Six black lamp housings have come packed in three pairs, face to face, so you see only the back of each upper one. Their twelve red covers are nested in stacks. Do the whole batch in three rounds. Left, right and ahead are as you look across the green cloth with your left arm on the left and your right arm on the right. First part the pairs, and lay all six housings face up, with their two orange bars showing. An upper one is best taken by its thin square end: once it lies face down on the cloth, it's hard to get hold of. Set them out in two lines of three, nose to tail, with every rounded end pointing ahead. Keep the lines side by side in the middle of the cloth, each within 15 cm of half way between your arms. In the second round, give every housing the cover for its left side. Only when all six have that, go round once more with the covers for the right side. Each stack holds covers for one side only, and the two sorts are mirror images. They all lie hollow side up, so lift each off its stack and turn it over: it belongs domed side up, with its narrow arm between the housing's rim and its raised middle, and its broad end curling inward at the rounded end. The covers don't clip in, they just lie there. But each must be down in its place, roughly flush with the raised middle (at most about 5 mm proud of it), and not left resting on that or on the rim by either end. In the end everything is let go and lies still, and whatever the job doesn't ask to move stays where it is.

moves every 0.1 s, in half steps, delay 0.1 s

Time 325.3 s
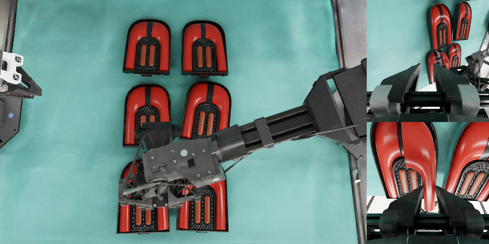C577 R489678249504597476600497503019 L433645300559581498581441504020

R500494500
R499494502
R499494502
R499494502
R499494502
R499496502
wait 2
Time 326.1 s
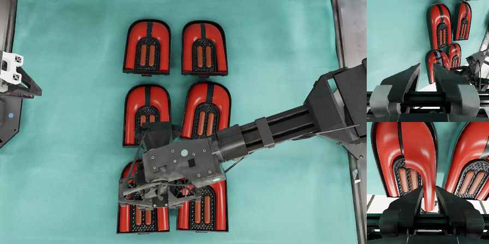C577 R489677249504597476600497504019 L433646300559581498581441504020

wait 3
R497512501508502498490
R499522497516504493490
R500524496514504492490
R504538493510502492490
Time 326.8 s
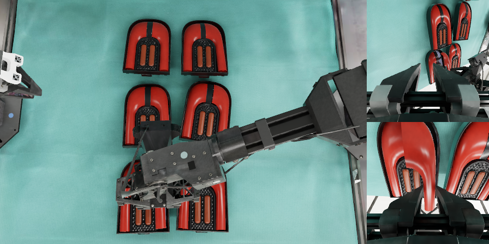C577 R488676249503598480600497502019 L433646300559581498581441504020

R503542495507502493490
R502542497507504493490
R502542497509504494490
R505534496506502494490
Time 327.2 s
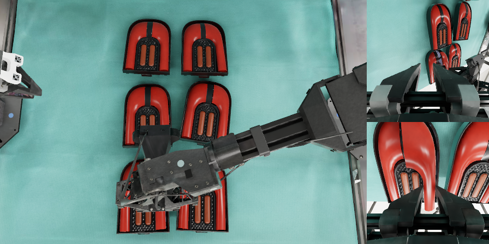C577 R487679249504598483600496501019 L433646300559581498581441504020

R507530497504500493490
R505530496503500495490
R504528498503500495490
R505526496
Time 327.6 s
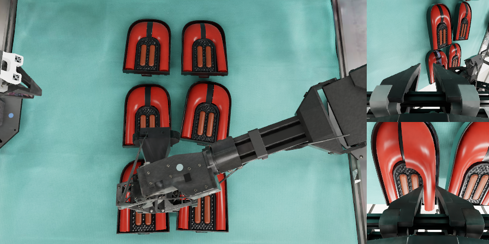C577 R488681249505599485600495501019 L433646300559581498581441504020

R506526494499502495490
R506526490499502495490
R506526490499500495490
R507528493500500493490
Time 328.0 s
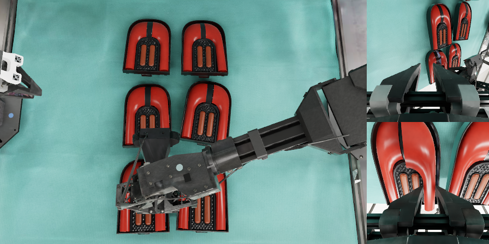C577 R487681248505599483600495500019 L433646300559581498581441504020

R507526493500500493490
R508526495
R505522496
R505522496
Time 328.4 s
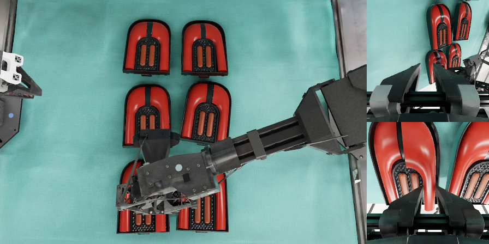C577 R488682248506598483600494500019 L433646300559581498581441504020

R505516496
R505510496
R502506497
R501504498
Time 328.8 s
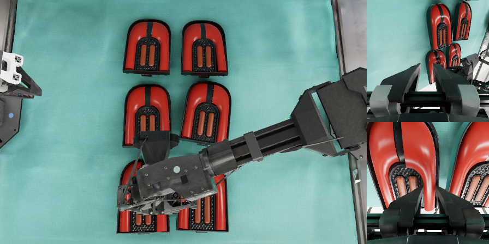C577 R488684248507598483600492500019 L433646300559581498581441504020

hold
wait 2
R500500500501502503490
R500502500502504504490
R502504501
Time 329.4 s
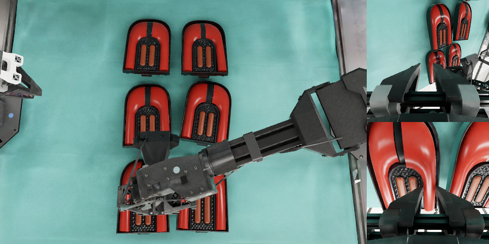C577 R488684247507598483600492500019 L433646300559581498581441504020

R504504500
R504504500
R503502502
hold
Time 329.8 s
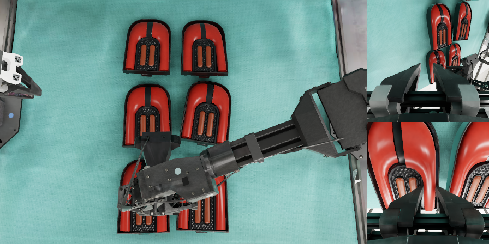C577 R488685247507598484600493499019 L433646300559581498581441504020

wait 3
R504498500
R504498500
R504496500
R502496501
R502494501
R502494501
R502494501
R501496503
R501494503
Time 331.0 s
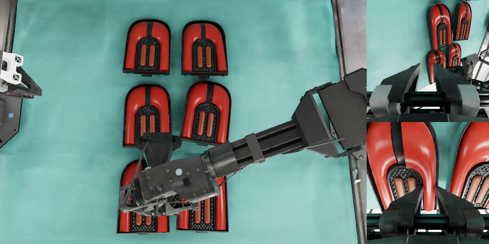C577 R489685247507599484600493499019 L433646300559581498581441504020

R502494501
R502494501
R500494500
R499496502
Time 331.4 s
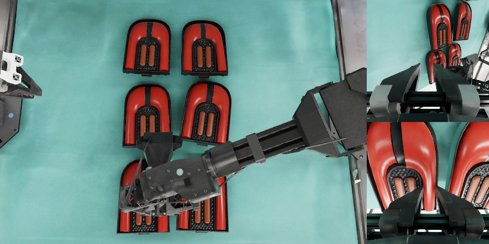C577 R489685247506599484600493499019 L433646300559581498581441504020

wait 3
R500498500500500500514
R500498500500500500510
R498498499499500502508
hold
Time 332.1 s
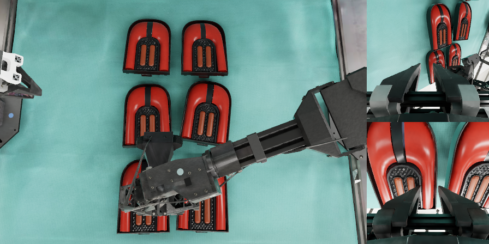C577 R489684248506599484600493499029 L433646300559581498581441504020

hold
hold
R502488501498500499509
R502472501498500499509
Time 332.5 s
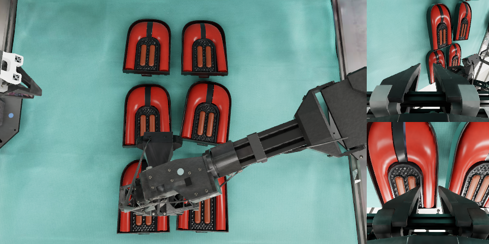C577 R489684247506599484600494499030 L433646300559581498581441504020

R501458503500500500514
R496452502500500500510
R493464500499500502505
R492478502
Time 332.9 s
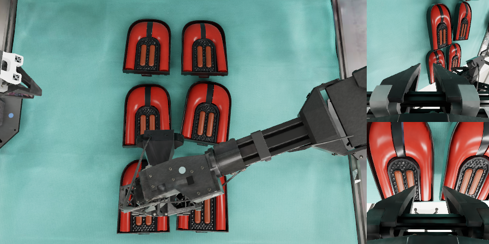C577 R490679247508598484600492499046 L433646300559581498581441504020

R490490501
R490490501
R490492501
R492492502
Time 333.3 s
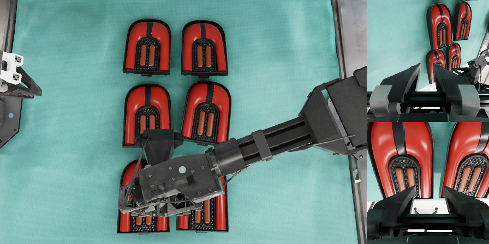C577 R490678247508598484600492500046 L433646300559581498581441504020

R493496503
R495498504
hold
hold
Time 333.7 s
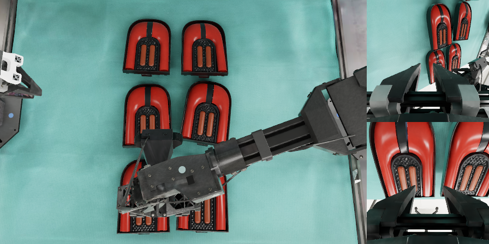C577 R489677247507598484600493500046 L433646300559581498581441504020

hold
R496496518502500501507
R493490535503500502507
R486486562505500503514
R483484578505500503510
R487488572503500502506
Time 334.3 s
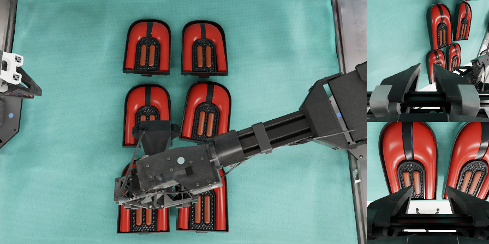C577 R487675253505599485600495499059 L433646300559581498581441504020

R487496574506500501505
R490502578506498501500
R494506567506498501500
R491510572
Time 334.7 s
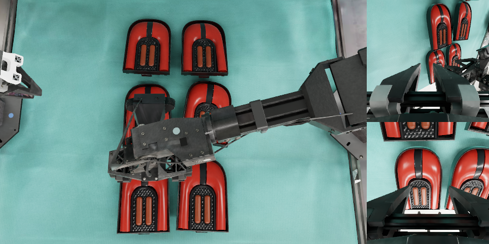C577 R484673267503599488600497499066 L433646300559581498581441504020

R489512575506498501500
R493514566
R492516563504498500500
R496518553
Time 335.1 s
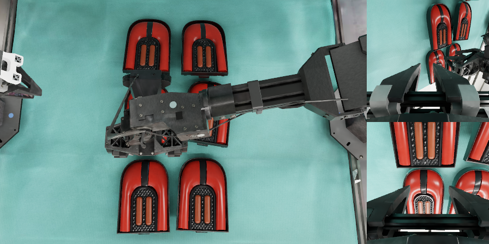C577 R482673277501599490600499499066 L433646300559581498581441504020

R496520549505498499500
R497520543
R499522532
R499520528
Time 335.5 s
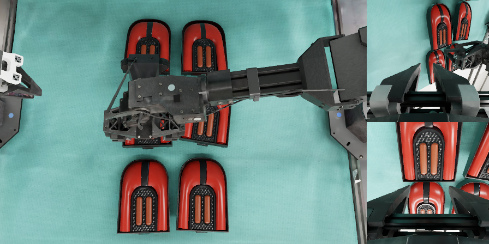C577 R480673284500600491600500499066 L433646300559581498581441504020

R498522522
R498522522503498499500
R499524521
R499524521
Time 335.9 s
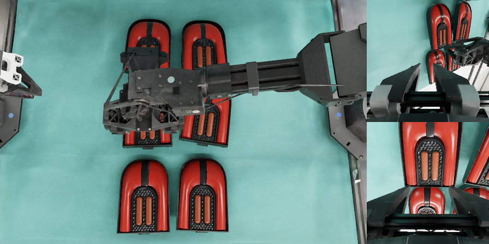C577 R479673288498600492600502500066 L433646300559581498581441504020

R502524520
R504524516
R503524511
R504524505
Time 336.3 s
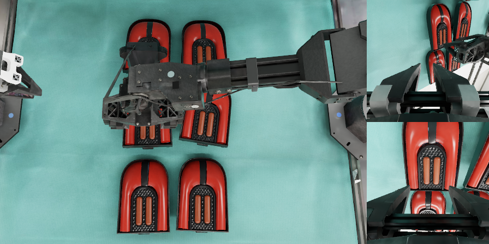C577 R479673290498600492600502500066 L433646300559581498581441504020

R505526503501498494500
R503524502
R503526502
R503516502
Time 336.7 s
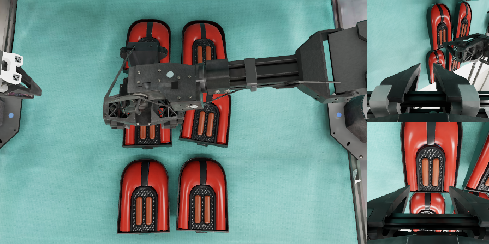C577 R479675291499600493600501500066 L433646300559581498581441504020

R502508501
R499504502
hold
hold
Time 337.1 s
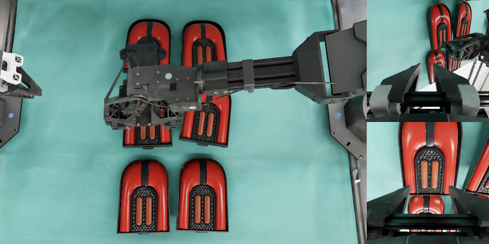C577 R480677291500600493600500501066 L433646300559581498581441504020

hold
hold
R499510497
R500520496
R502518497
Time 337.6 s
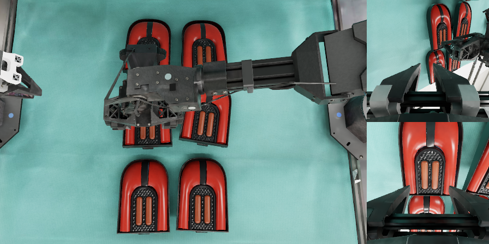C577 R479677291500600493600500501066 L433646300559581498581441504020

R506522494
R509526494
R508528491
R510522492
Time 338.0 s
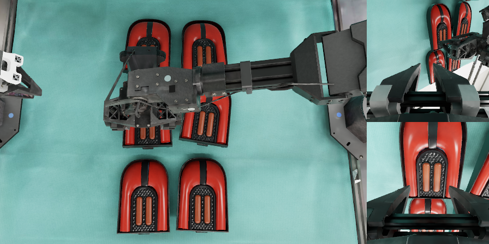C577 R479679291499600493600501500066 L433646300559581498581441504020

R510520492
R509520489
R507520488
R507520488
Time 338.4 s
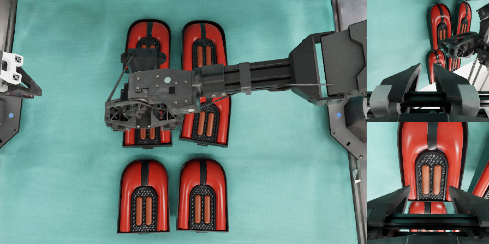C577 R479681291499600493600501500066 L433646300559581498581441504020

R508518486
R511516486
R509512485
R508510486
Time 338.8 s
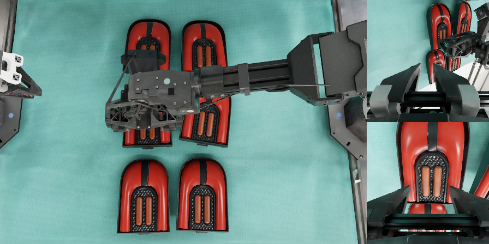C577 R479682291499600493600501500066 L433646300559581498581441504020

R510510487
R510510487
R508508486
R506506490
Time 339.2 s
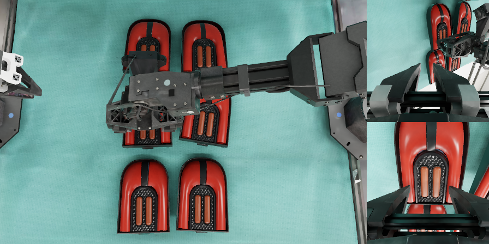C577 R479683290499600493600501500066 L433646300559581498581441504020

R505502491
R504502493
R504504493
R502502492
R503502490
R503498490501500498500
R503496488
R503484490
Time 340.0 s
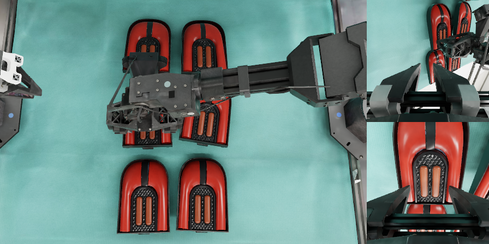C577 R479683290500600493600500499066 L433646300559581498581441504020

R502472492
R502460497
R496448500
R490452505
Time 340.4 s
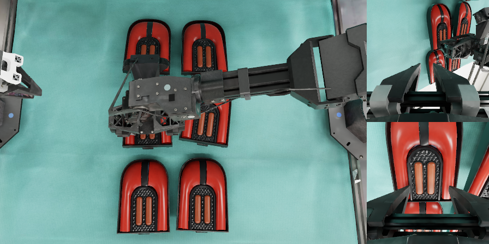C577 R482683288505600494600495501066 L433646300559581498581441504020

R486458508499502509500
R486462508499502509500
R486466508499502509500
R486466508499502509500
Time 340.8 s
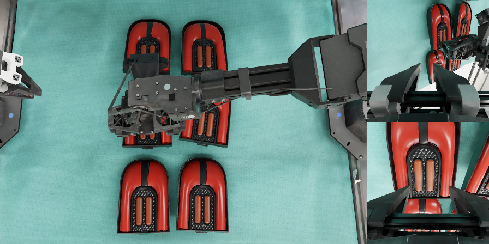C577 R482681288505600494600495501066 L433646300559581498581441504020

R486466508499502509500
R489472507500502507500
R493484507
R497492505
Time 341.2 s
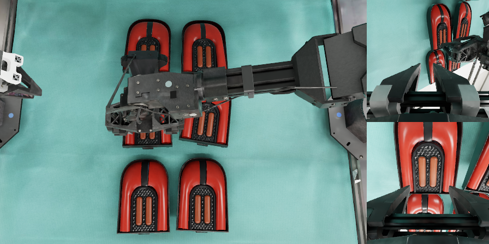C577 R480678288501600494600499501066 L433646300559581498581441504020

R500498504
R500500504
R500500504
hold
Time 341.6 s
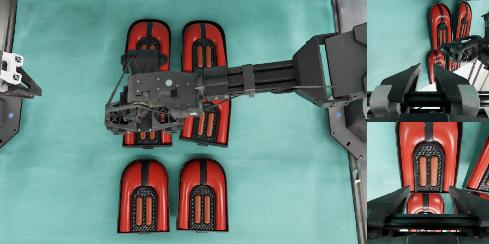C577 R480677289501600494600499500066 L433646300559581498581441504020

hold
hold
hold
R502474501 L500500500500500500516
R504446500 L500500500500500500516
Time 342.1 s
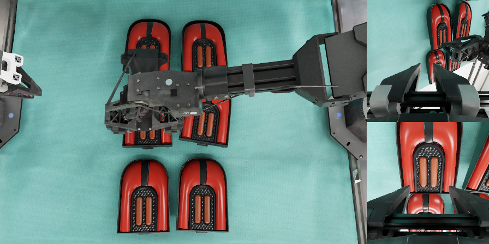C577 R480677289501600494600499500066 L433646300559581498581441504023

R518402504500500504500 L500500500500500500528
R534372506501500510500 L500500500500500500520
R560366513501502517500 L500500500500500500523
R584380516501502517500 L499502502499500502514
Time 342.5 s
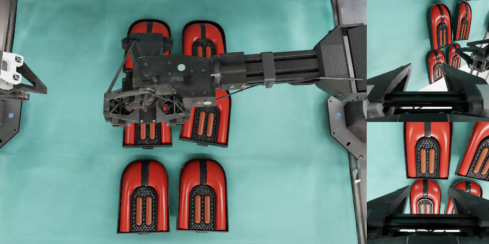C577 R483659289496600494600504500066 L433646300559581498581441504055

R605404520502502520500 L500500500499500502508
R619420521502502520500
R631440519501502522500
R637458518502502520500
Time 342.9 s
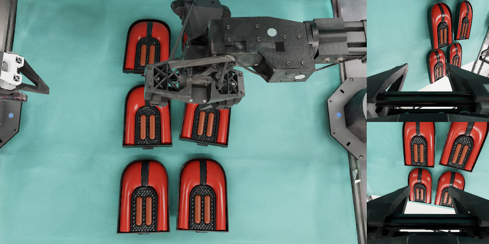C577 R501637292480598495598520498066 L433646299558581498581442503065

R644482517504502521500
R647502517505502519500
R647526517504502521500
R645546516503502518500
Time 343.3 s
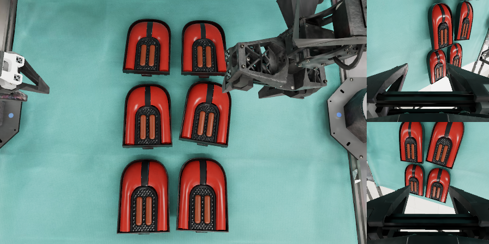C577 R527628295463593497593537497066 L433646300558582498582442504065

R637574513503502518500
R630590514504502516500
R604596510504500512500
R579594508503500507500
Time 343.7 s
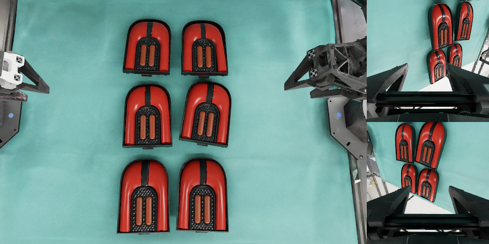C577 R552634297446584499584554496066 L433646300558582498582442504065

R542574504
R515550502502500492500
R500536500502500489500
R496532500500498488500
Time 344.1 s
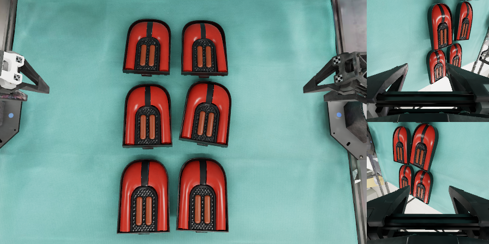C577 R560640299440580500580560495066 L433646300558581498581442504065

R495532497501496487500
R497532498501496487500
R498526499502498489500
R498516499501498494500
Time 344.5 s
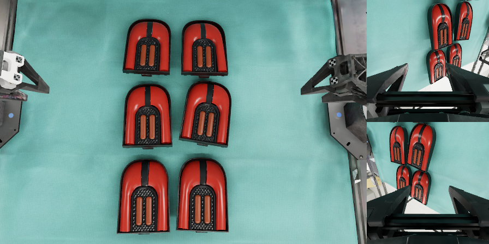C577 R560643298443582500582557496066 L433646300558581498581442504065

R498508499
hold
hold
hold
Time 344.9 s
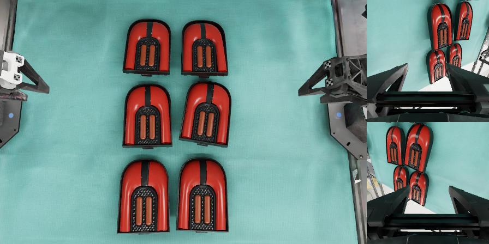C577 R559644298444583500583556496066 L433646300558581498581442504065

hold
hold
hold
hold
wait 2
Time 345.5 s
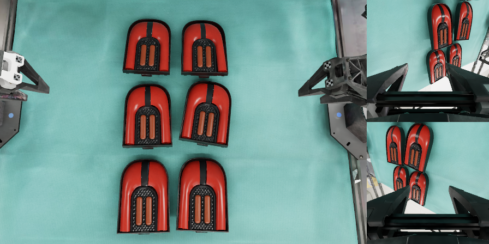C577 R559644298444583500583556497066 L433646300558581498581442504065

hold
hold
hold
hold
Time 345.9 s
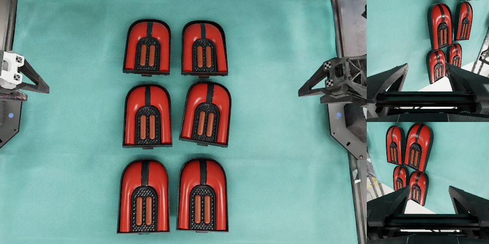C577 R559644298444583500583556497066 L433646300558581498581442504065

hold
hold
hold
hold
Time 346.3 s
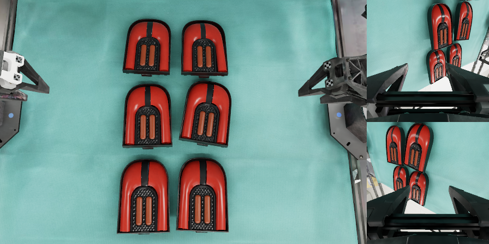C577 R559644298444583500583556497066 L433646300558581498581442504065

done
